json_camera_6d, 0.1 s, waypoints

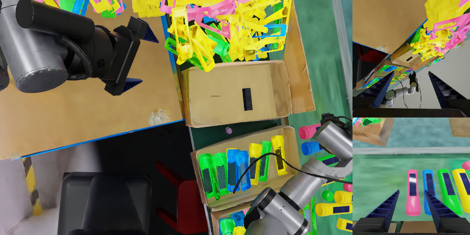R 565 45 955, 47 -12 87, 20 98 3, 72. L -70 -131 595, 44 -13 89, 42 -85 -33, 98. Camera 853, 27 -2 -96
{"right": {"position": [0.565, 0.045, 0.955], "rotation": [0.858, -0.160, -0.488, 0.199, 0.979, 0.030], "gripper": 0.072}, "left": {"position": [-0.070, -0.131, 0.595], "rotation": [-0.794, -0.517, 0.321, 0.417, -0.846, -0.332], "gripper": 0.098}}

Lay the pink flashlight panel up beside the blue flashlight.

{"right": {"position": [0.568, 0.046, 0.948], "rotation": [0.859, -0.156, -0.488, 0.199, 0.979, 0.036], "gripper": 0.072}, "left": {"position": [-0.070, -0.131, 0.595], "rotation": [-0.795, -0.516, 0.321, 0.419, -0.848, -0.326], "gripper": 0.098}}
